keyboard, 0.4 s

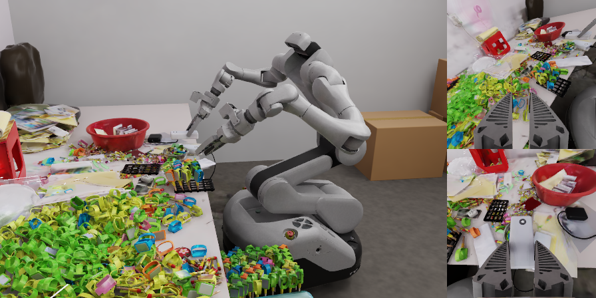R -182 703 2181, -55 82 -15, -14 8 99, 70. L -78 588 1581, -71 65 27, 58 32 75, 44. Camera 839, 0 34 94, 100 0 0

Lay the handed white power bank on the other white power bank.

R> d2 f14 w44 i3 e16 l2 x10 L> d12 f10 s39 i2 q6 l1 x4
